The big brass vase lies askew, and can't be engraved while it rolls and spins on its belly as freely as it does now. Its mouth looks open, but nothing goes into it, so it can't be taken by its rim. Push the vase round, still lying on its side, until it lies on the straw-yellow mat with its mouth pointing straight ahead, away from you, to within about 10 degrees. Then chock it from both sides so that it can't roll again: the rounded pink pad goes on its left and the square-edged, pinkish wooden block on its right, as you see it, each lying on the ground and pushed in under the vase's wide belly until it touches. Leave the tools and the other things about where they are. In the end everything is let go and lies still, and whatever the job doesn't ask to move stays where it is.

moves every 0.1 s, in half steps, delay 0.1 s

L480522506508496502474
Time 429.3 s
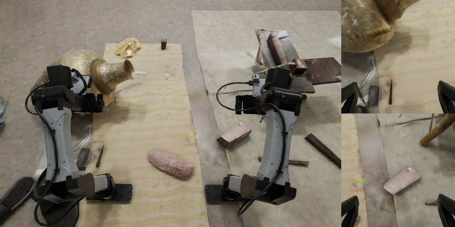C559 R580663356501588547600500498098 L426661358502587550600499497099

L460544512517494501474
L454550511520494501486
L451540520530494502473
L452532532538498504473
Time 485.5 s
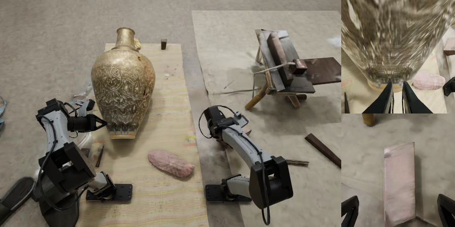C559 R577711352556575535555499416098 L432694353561571536579442480015

L533506459508544538505
L533510459511542538508
L532514457510542537505
L532520457508540538508
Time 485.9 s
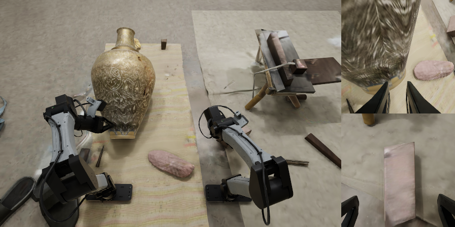C559 R577711352556575535555499416098 L441690350559574531578456456024

L530522461508540538506
L532524462508542533511
L533526464507544529508
L536530464506544527512
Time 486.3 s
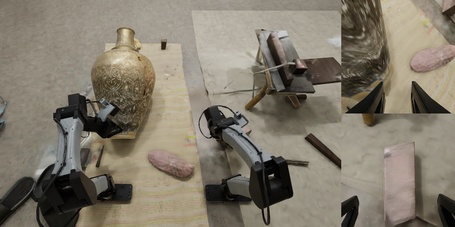C559 R577711352556575535555499416098 L450689344558578524569469435036

L539532465507546524509
L540532466509546525513
L540534469511544524509
L539536472512544526512
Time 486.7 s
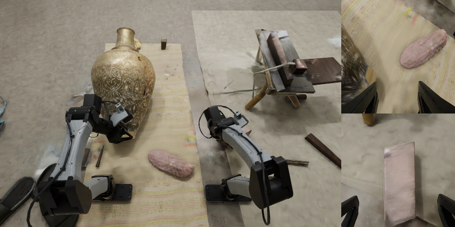C559 R577711352556575535555499416098 L462690339560579513550476417052

L538536475514544524508
L539536479515544523513
L540536481517542522509
L539538484517542522512
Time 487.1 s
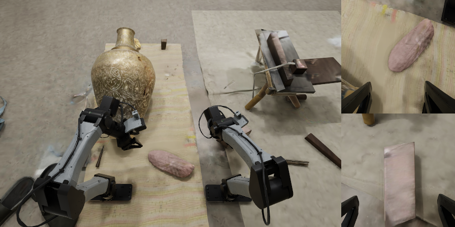C559 R577711352556575535555499416098 L473692332559581501526482405068

L539540486518542524508
L538544492518542524513
L538548496520542523509
L540556500522542522510
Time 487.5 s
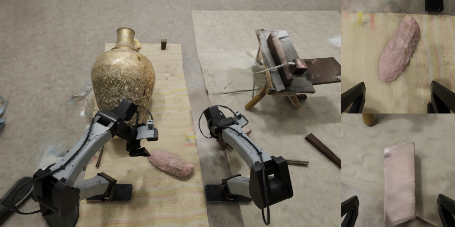C559 R577711352556575535555499416098 L483694326555583491501488401083

L546560501522542522506
L544568505520540520507
L537572509519534518500
L528566513520528516500
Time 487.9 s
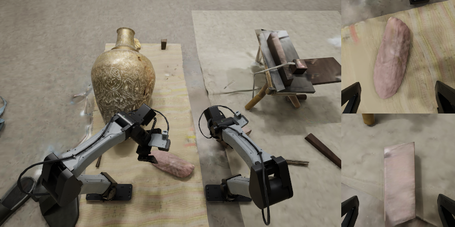C559 R577711352556575535555499416098 L493701322548586481476492403093

L511552517519518514500
L505548518517514515500
L502548518516514513500
L503550515513514516500
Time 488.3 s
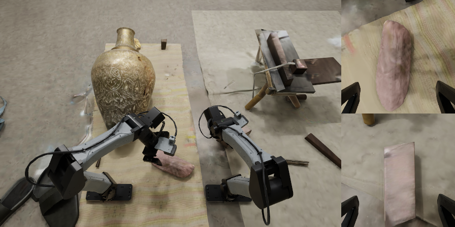C559 R577711352556575535555499416098 L498705321546587479465496406094

L502548513513512516500
L497544514513510516500
L497540514514508514500
L495540515514508514500
